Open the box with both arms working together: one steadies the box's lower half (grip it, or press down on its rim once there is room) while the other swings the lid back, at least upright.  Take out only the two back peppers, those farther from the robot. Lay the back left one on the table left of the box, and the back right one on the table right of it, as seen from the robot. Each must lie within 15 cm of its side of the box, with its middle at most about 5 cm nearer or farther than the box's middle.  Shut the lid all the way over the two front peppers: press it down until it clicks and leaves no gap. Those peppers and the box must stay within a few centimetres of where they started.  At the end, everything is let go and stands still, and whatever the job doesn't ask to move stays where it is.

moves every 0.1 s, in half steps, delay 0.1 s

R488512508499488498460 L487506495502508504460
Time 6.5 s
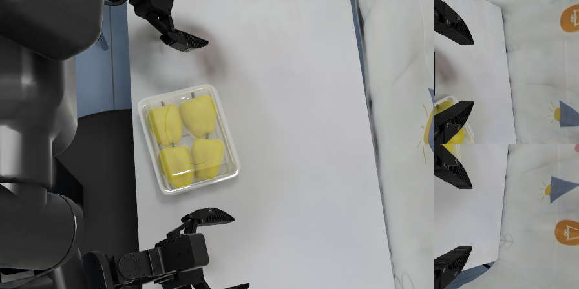C574 R512786282579559519523501403105e385713250 L499789392578562492491498400105e371713402

R478522515497476495460 L473514490505516506460
R458542518495462494460e519476429 L453524485510528513460e501468577
R449552522494452492460e529478422 L439530478512536516460e506462592
R441560526492448493460 L433534474513540518460
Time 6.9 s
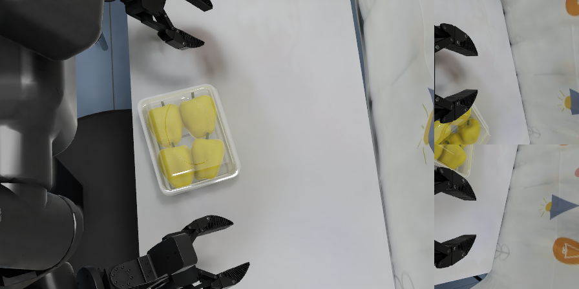C574 R506791287575554538547496412059e388711242 L491793389571568482473503404060e372710411

R442558527493448494460 L433536472511540519460
R447554528492448493460 L435536471511540519460
R450554526493448490468 L435538471513540518468
R448554527496448491481 L439540469510540517481
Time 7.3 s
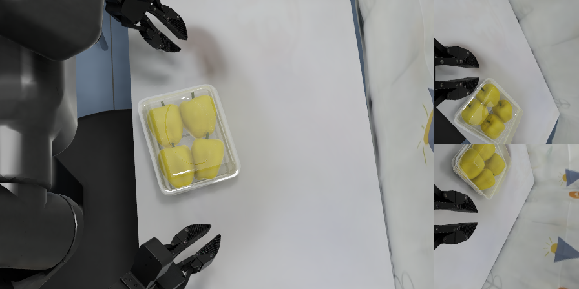C574 R494802293559552561576489436005e397712231 L477801384554579471446506416006e377705426

R449554524494450492495 L441540468510540517495
R450554526493450490500 L442544472513540518500
R451552528493448490500 L443546467511540519500
R457550525494452492500 L451540470510536515500
